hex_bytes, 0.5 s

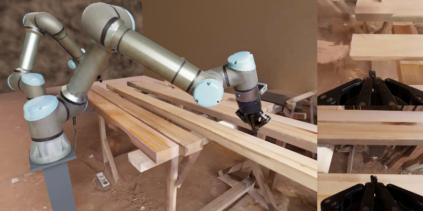R 376 346 679, 42 88 23, 56 -5 -82, 1. L -544 405 1790, 42 88 24, 56 -4 -83, 1. Camera 463, 0 34 94, 100 0 0

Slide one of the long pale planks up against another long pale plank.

34350955D7F87F7821FFF800800800800800800FFF
